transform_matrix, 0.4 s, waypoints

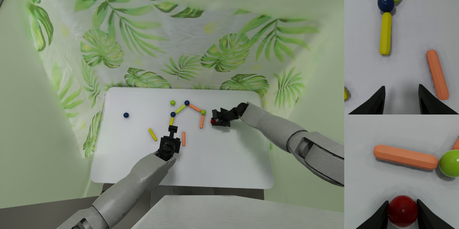R 518 -175 19, 0 60 -80, 100 0 0, 34. L 400 72 65, 59 -13 -79, -21 -98 0, 41. Base. Head 0 66. Camera 159 63 984, 39 1 -92, 0 -100 -1
right matrix: -0.004 1.000 -0.002 0.518 0.796 0.005 0.605 -0.175 0.605 0.000 -0.796 0.019; gripper: 0.034
left matrix: 0.775 -0.215 0.594 0.400 -0.169 -0.977 -0.133 0.072 0.609 0.003 -0.793 0.065; gripper: 0.041
base: 0.000 0.000 0.000
head: 0.001 1.153

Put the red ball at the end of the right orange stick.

right matrix: -0.009 1.000 -0.009 0.517 0.797 0.013 0.604 -0.171 0.604 -0.002 -0.797 0.049; gripper: 0.026
left matrix: 0.776 -0.214 0.593 0.400 -0.168 -0.977 -0.132 0.072 0.608 0.003 -0.794 0.065; gripper: 0.042
head: 0.000 1.155
